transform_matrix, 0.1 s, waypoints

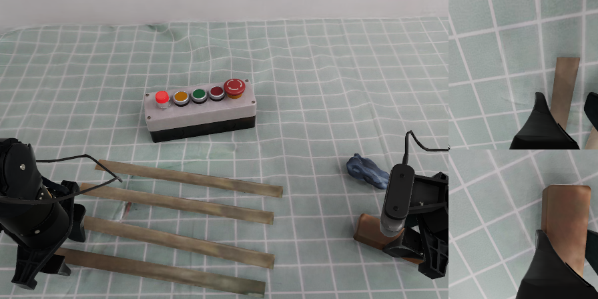R 237 -196 28, 13 31 -94, 90 -44 -2, 38. L 232 265 22, -2 1 -100, 98 -19 -3, 42. Camera 30 31 517, 60 2 -80, -2 -100 -3
right matrix: 0.425 0.896 0.131 0.237 0.839 -0.444 0.314 -0.196 0.340 -0.023 -0.940 0.028; gripper: 0.038
left matrix: 0.194 0.981 -0.024 0.232 0.981 -0.194 0.006 0.265 0.001 -0.025 -1.000 0.022; gripper: 0.042

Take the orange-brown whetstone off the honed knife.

right matrix: 0.433 0.891 0.134 0.237 0.840 -0.453 0.298 -0.196 0.326 -0.017 -0.945 0.020; gripper: 0.032
left matrix: 0.192 0.981 -0.010 0.230 0.981 -0.192 0.002 0.267 0.000 -0.011 -1.000 0.006
